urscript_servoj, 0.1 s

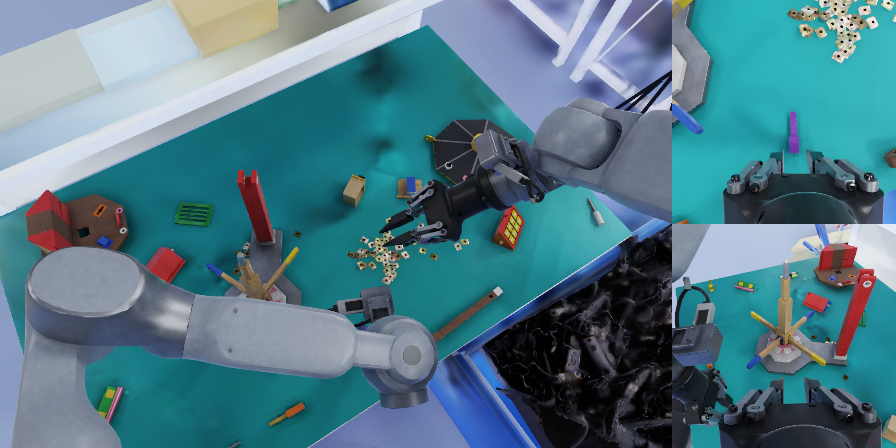R joints -113 -48 56 94 80 11 -52, 466 -103 243, 0 72 -69, 100 3 3, 23. L joints -18 -80 79 -105 -152 -16 -78, 349 -70 36, 26 1 -97, 4 -100 0, 26. Camera 167 11 906, 45 -5 -89, -12 -99 0
servoj([-1.9740, -0.8402, 0.9733, 1.6345, 1.3963, 0.1853, -0.9033]) # right
rq_move(190) # right
servoj([-0.3088, -1.3965, 1.3809, -1.8323, -2.6490, -0.2740, -1.3595]) # left
rq_move(182) # left

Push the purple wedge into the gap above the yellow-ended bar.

rq_move(189) # right
servoj([-0.2811, -1.4032, 1.4071, -1.7946, -2.6261, -0.2643, -1.3274]) # left
rq_move(180) # left
